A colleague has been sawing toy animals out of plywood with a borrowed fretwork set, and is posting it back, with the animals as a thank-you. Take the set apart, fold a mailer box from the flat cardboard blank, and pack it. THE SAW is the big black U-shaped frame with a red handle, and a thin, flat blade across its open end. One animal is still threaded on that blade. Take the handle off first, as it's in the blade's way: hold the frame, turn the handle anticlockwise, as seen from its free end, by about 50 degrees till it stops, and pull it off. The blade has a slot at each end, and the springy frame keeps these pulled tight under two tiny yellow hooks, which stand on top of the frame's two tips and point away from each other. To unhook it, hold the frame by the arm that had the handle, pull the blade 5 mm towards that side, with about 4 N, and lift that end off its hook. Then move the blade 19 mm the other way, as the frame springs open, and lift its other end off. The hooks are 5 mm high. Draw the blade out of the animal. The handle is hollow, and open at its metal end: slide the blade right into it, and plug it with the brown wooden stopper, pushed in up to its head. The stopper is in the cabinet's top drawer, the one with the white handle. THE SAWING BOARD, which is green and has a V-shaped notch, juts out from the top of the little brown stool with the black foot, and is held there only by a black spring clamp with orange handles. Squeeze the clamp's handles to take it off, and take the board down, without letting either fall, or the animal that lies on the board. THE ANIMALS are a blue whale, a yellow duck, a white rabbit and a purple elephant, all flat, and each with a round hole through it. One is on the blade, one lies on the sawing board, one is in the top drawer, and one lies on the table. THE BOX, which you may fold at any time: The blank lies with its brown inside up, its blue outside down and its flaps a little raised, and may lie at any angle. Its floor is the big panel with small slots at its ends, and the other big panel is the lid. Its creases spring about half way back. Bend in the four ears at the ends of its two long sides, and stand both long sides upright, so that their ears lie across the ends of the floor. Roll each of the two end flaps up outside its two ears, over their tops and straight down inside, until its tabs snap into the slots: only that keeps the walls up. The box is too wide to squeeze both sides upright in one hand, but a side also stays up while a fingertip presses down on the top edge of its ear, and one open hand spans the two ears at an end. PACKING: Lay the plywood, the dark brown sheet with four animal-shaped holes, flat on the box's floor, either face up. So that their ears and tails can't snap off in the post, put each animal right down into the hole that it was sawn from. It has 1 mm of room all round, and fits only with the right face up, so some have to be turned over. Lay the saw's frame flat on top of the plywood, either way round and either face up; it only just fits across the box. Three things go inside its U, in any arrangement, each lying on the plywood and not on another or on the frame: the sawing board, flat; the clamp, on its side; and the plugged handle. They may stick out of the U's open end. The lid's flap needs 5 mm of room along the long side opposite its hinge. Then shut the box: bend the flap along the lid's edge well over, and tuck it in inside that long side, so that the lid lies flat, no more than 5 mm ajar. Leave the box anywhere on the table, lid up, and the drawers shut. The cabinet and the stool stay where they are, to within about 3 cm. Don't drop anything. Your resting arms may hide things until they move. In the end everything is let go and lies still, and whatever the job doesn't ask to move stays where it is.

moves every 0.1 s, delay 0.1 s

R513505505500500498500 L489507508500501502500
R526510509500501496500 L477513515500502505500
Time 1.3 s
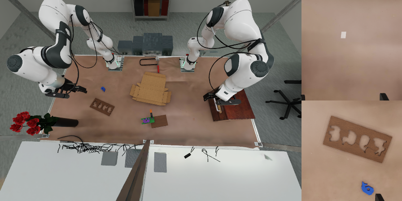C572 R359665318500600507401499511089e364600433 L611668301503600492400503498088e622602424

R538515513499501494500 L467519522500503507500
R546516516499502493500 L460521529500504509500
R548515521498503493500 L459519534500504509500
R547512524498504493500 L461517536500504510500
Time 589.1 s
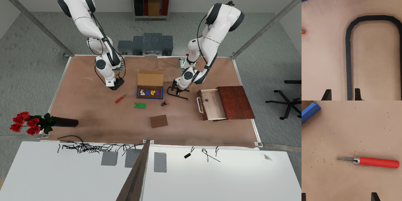C572 R413716354500600501433500426081e372595452 L574747347499600501530499595031e622604422

L513544500
L510534500
L505530501
L502526501
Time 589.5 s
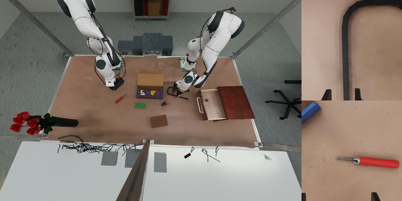C572 R413716354500600501433500426081e372595452 L577757347498600502530499595031e624608414

L501521499498500498500
L500519498498500498500
L500515498498500498500
L501513498498500497500
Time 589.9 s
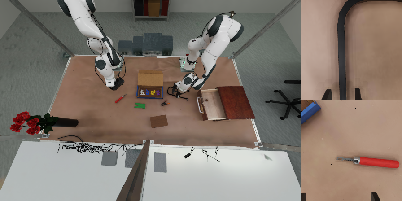C572 R413716354500600501433500426081e372595452 L577763348498600502530499595031e624611409

L501509498498499497500
L501505498498499497500
L500503499498499498500
L501502499498500497500
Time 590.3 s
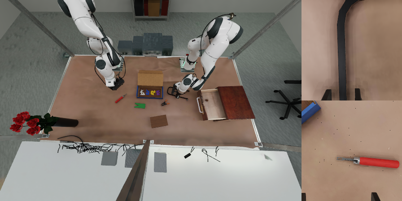C572 R413716354500600501433500426081e372595452 L577765347498600502530499595031e624612408

L501502499498500497500
L502502499498500497500
L501502500
hold
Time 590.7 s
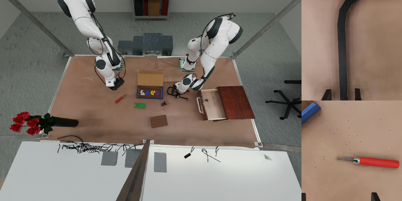C572 R413716354500600501433500426081e372595452 L577766347500600501530499595031e624612407

L501500500499499500468
L501500500500499500468
L502499499500500500469
L501499500500500500484
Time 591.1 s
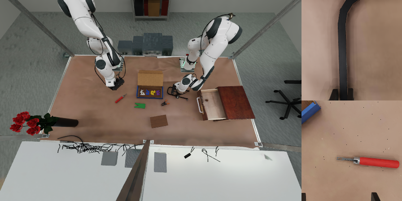C572 R413716354500600501433500426081e372595452 L577766347500600500530500595009e623612407

L501499500500500500491
L501499500500500500491
L501499500500500500491
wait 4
L501487500
L501474500
L501462501
L501453503
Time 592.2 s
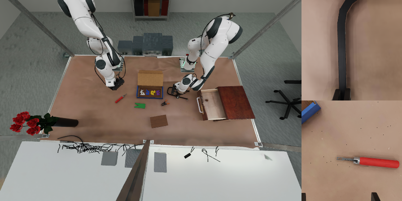C572 R413716354500600501433500426081e372595452 L577763346499600500529500596009e623611409

L503461505
L504473508
L504486511
L503495513
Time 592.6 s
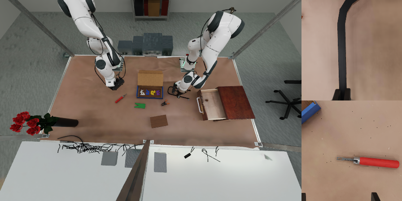C572 R413716354500600501433500426081e372595452 L577754344501600498529502596009e624607415

L502498513503502501491
L502497510
L502495505
L502495502
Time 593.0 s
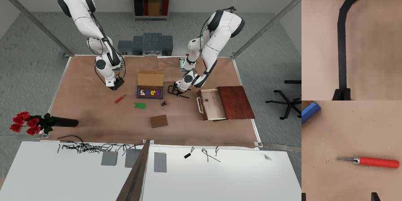C572 R413716354500600501433500426081e372595452 L577754347499600501530499595009e624607416

L501496500
L500497500
L499499500
hold
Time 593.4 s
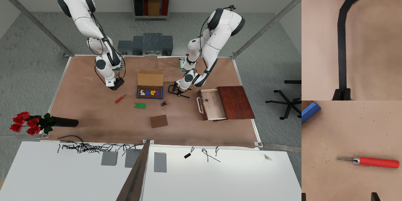C572 R413716354500600501433500426081e372595452 L578753347500600500530500595009e624606418

L499502499
L499502499
L499502499
L499502499
L499502499
L499502499
L499502499
L499502499
L499502499
L499502499
L499502499
L499502499
L499502499
L499501498
L499500498
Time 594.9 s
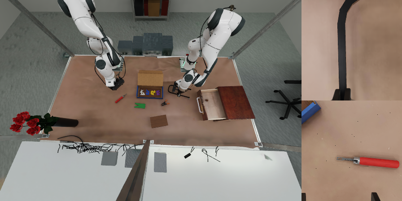C572 R413716354500600501433500426081e372595452 L577753348500600501530499595009e624606418

L499500497
L499499497
L499499497
L499499498
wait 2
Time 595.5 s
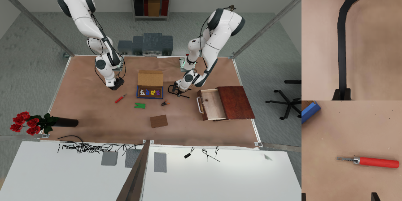C572 R413716354500600501433500426081e372595452 L577753347500600500530500595009e624606417

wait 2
L491486499500497500491
L482471497500495500491
L470462498500493499491
L463457500499493498491
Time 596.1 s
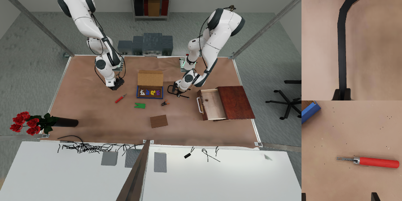C572 R413716354500600501433500426081e372595452 L573750345498600501527499596009e623605418

L459464503499494497491
L456473505499493497491
L463483506500494498491
L462489505500494499491
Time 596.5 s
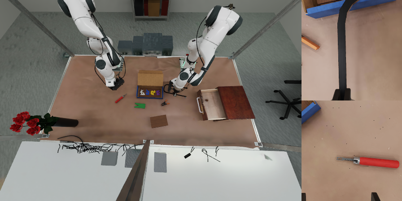C572 R413716354500600501433500426081e372595452 L561742345499600500524500597009e619604420

L461494503500494499491
L463497502501494499491
L458499501501494499491
L456499499500495499491
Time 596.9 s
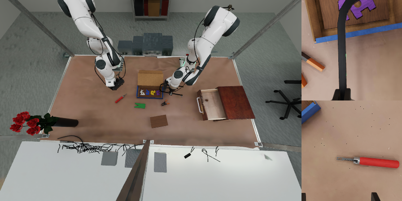C572 R413716354500600501433500426081e372595452 L548739347498600501520500598009e616606418

L461499497500495498491
L459499497499495498491
L458499496499495498491
L462499495499495498491
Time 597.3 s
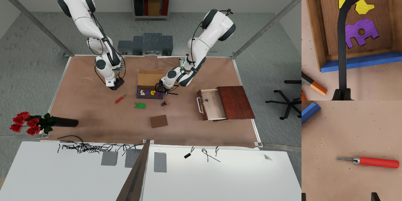C572 R413716354500600501433500426081e372595452 L536739348498600501518499598009e612609415

L461499495499495498491
L459499494499495497491
L463499493498495497491
L459498494498495498491
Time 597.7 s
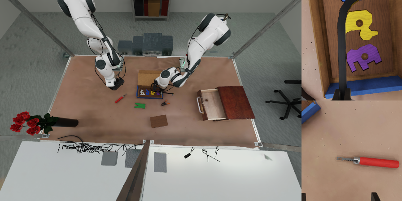C572 R413716354500600501433500426081e372595452 L524738349498600502515498599009e608613410

L457498494498495498491
L461498493498495498491
L459498493498494498491
L460498492498494498491
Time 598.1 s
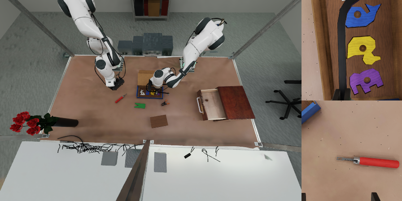C572 R413716354500600501433500426081e372595452 L511738349498600502512498599009e602618407

L462498492498495498491
L473499492498496498491
L478499492498496498491
L482499492498496498491
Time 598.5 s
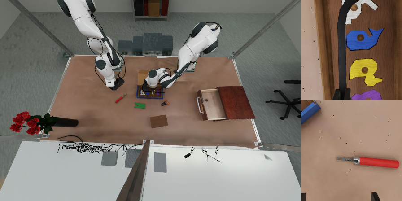C572 R413716354500600501433500426081e372595452 L500738350498600502510498599009e596623404

L483498491498496498491
L484497492497496498491
L486497493497496498491
L489497493497496498491
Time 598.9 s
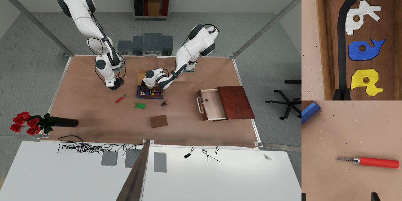C572 R413716354500600501433500426081e372595452 L495738349498600503509498600009e592626403

L490497494497496498491
L491497493497496498491
L491497493498497498491
L494497493498497498491
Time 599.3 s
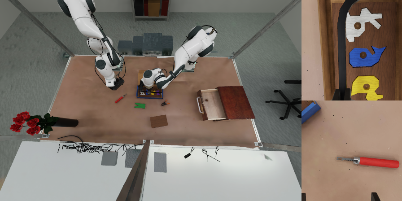C572 R413716354500600501433500426081e372595452 L492737349498600503508498600009e590628403

L496497493497497498491
L499498493497497498491
L500498494497497498491
L501497494497497498491
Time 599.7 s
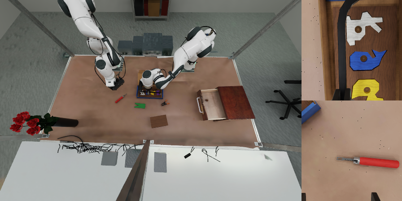C572 R413716354500600501433500426081e372595452 L490738349498600503507497600009e589629402

L501497494497497498491
L501497495498498498491
L500498498
hold
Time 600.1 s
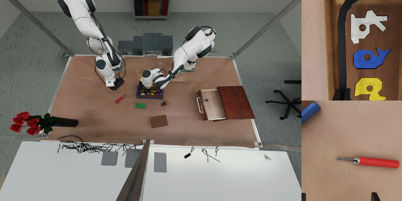C572 R413716354500600501433500426081e372595452 L491737348500600500505500600009e589629403

hold
hold
hold
hold
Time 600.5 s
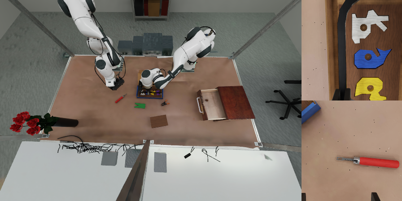C572 R413716354500600501433500426081e372595452 L491737348501600500505500600009e588630402

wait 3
L497513499
L495526499
L493536498
L491542497499500502491
L491539496
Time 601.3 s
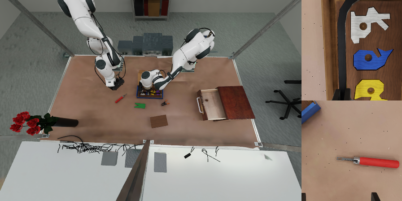C572 R413716354500600501433500426081e372595452 L490743348502600501506499600009e587632401

L493533496497500502491
L496526496496500501491
L497522496495500501491
L497518497495500501491
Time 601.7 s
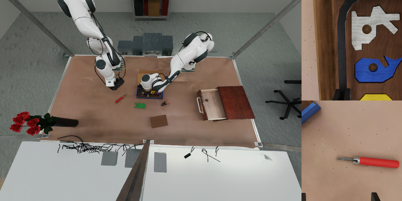C572 R413716354500600501433500426081e372595452 L489754348501600499506501600009e585638399

L498517499496500501491
L500515501497500501491
L501513503
L502511503
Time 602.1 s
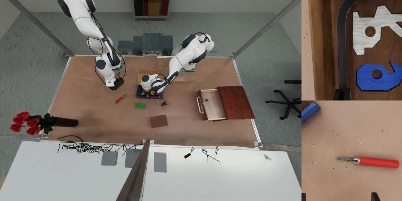C572 R413716354500600501433500426081e372595452 L488758348501600497506503600009e584640398

L502510504
L503510503
L503511502
L503509502
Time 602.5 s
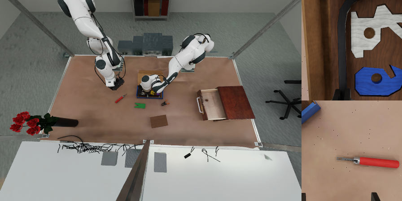C572 R413716354500600501433500426081e372595452 L488761348501600496506504600009e583641398

L503506501
L503504501
L503502501
L503502501
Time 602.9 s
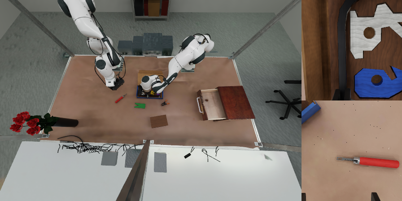C572 R413716354500600501433500426081e372595452 L488762348500600496506504600009e583642398

L503502501
L503502501499500501514
L503501501499500501507
L504500502499500500507
L504498502
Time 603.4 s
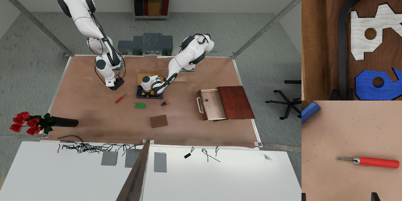C572 R413716354500600501433500426081e372595452 L488764348499600496506504600016e583642398

L504496502
L502495501
L502496500
L502499500
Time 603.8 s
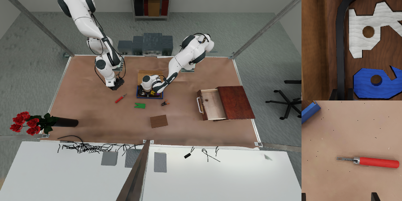C572 R413716354500600501433500426081e372595452 L488763349499600495506505600016e583641398

hold
L501502500
L500494500
L499485500
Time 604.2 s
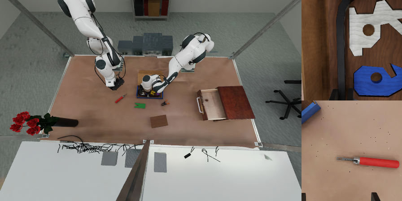C572 R413716354500600501433500426081e372595452 L489762348500600495506505600016e583640399

L499476500
L499469501
L499462502504500500500
L499458504506500501500
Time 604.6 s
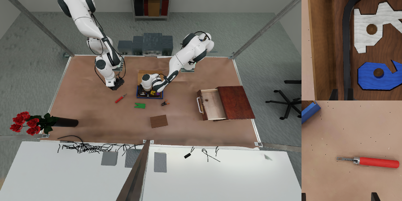C572 R413716354500600501433500426081e372595452 L489757347501600493506507600016e584637400

L498456504508500501500e508485505
L498455503509500502500e508487504
L497468502508501502500
L495481502507502502500
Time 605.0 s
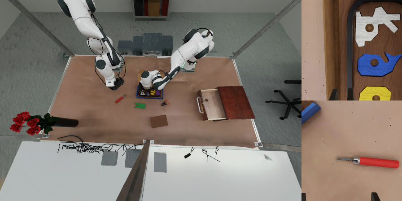C572 R413716354500600501433500426081e372595452 L490743347502600495503505600016e586632403

L494493504506503503500
L493500505507503503500
L493501505507502503500
L493501505507502503500
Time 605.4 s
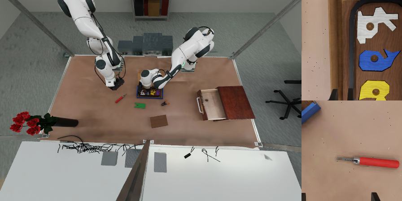C572 R413716354500600501433500426081e372595452 L490741347502600495504505600016e586630403

L493501502505502503500
L493501500504502502500
L495502499
L496502499
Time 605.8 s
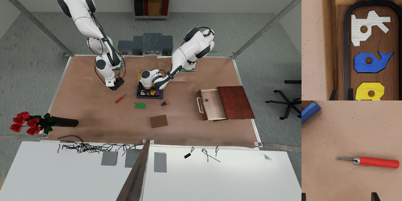C572 R413716354500600501433500426081e372595452 L490741348500600500505500600016e587631402

L497501500
hold
hold
L501498500
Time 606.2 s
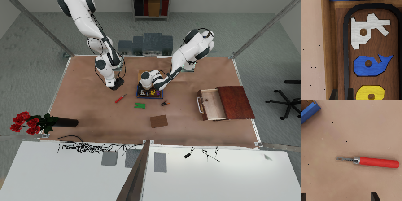C572 R413716354500600501433500426081e372595452 L488742348500600501506499600016e586633401

L501498500
L502499500
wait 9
R509506492500496500492 L516499496499496500531
R519512484500492500492 L531499492499493500531
R528518477500488500492 L543500489499489500531
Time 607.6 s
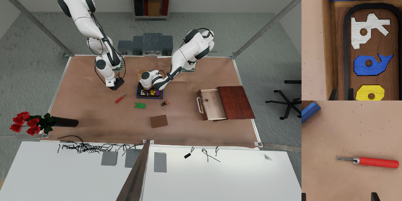C572 R413716353499600500435499424073e372596450 L490742347501600501505499600029e588631402

R536523471500486499500 L550499488499487501518
R539527468501485498500 L553499489499485501506
R539527467501484498500 L552499491500485501500
R539526466501484498500 L550500493500485502500
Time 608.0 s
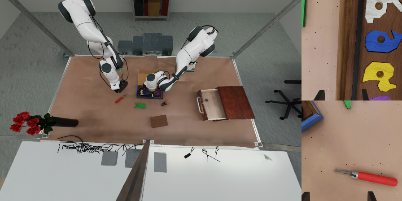C572 R421721347498600499443498418073e373598441 L503741342502600501496499600047e593627402

R539525466501484498500 L548500493499485502500
R539524467501484498500 L547500493499485502500
R539523467501483498500 L547500493499485502500
R539523468501483498500 L547499493499486502500
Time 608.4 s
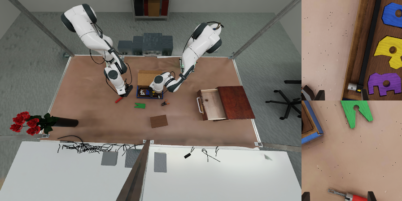C572 R430728339498600500455499411073e376604428 L518742338502600501483499599047e600621404

R538522468501483498500 L546499493499486502500
R538522469501483498500 L547499493499486502500
R538522469501483499500 L546499493499485502500
R535521472502484499500 L543499493499486502500
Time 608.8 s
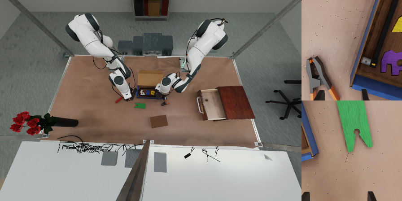C572 R441734329499600499470499405073e380612416 L534742334502600501470499595047e607617406

R528516478502488499500 L530499496498489502500
R524513481502489499500 L524499498498490502500
R520510483501490499500 L519499499498491502500
R517508484501490500500 L517499499499492502500
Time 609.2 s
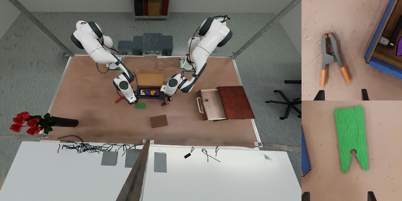C572 R448739324499600500478500402073e382618409 L543741332501600501463500593047e610614408

R516507487501491500500 L516499498499493502500
R514507489501492500500 L514499498499493502500
R513506490501493499500 L511500499499494502500
R511506491501494499500 L508500499499494502500
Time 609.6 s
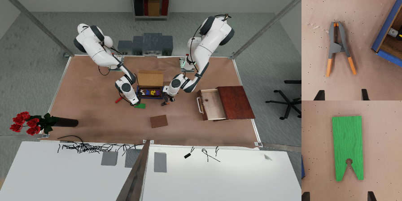C572 R452741320499600500484500401073e385623405 L549741331502600501458500591047e612613409

R510505492501494500500 L507500499498495502500
R509504492501494500500 L507499499498495502500
R510504493501494500500 L507499499498495502500
R508503494501494500500 L504499500499496502500
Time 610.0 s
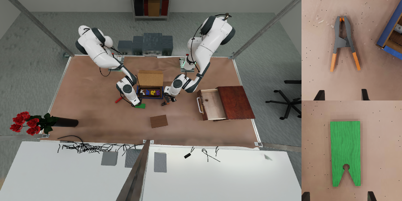C572 R453742319499600500486500401073e385625403 L551741330501600501456500590047e613612409

R506502496501495500500 L501499501499496502500
R504501497500496499500 L499499501499497502500
R503501498500496499500 L498500502499497502500
R502500498500497499500 L498500502499497501500
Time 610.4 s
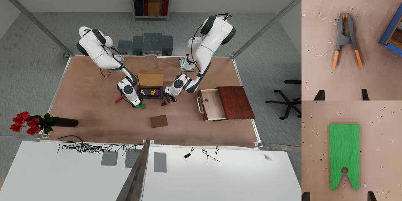C572 R455743318499600500488500401073e386626402 L553741330501600501455500589047e613612409

R502500498500497499500 L499500502
R503500498
R502500499
R502501499
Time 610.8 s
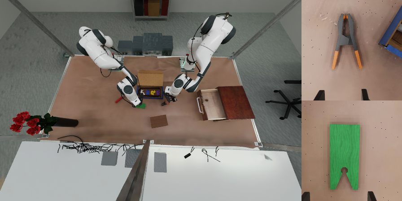C572 R455743318499600500490500400073e386626402 L553741330501600500453500588047e614612410

R502501500
R502501500
R502501500
hold
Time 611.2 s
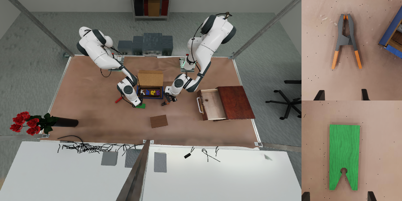C572 R455743318499600500491500400073e386627402 L552741330500600500452500588047e614612410

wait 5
R507513500 L490510494
R514526499 L479519489
R513527499 L479520488
R516535496500502501500 L470527481
R517539493500503501500 L466532475
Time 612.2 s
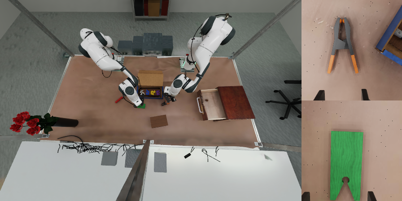C572 R459750318501600501492501400073e389631400 L549744331499600501452499588047e612614407

R513530492499503502500 L472528475
R512530492499503502500 L471532473
R510529491498503502500 L470535471
R506520491498503502500 L477529474498502498500
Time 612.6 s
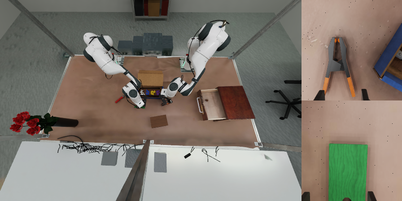C572 R463760318501600503491503400073e392638397 L540750327498600502452498588047e609621401

R502518492498503502500 L478530476498502498500
R499517493498503502500 L480531477498502497500
R497515493497502502500 L486530480498501497500
R497514494497502502500 L491530483498501497500
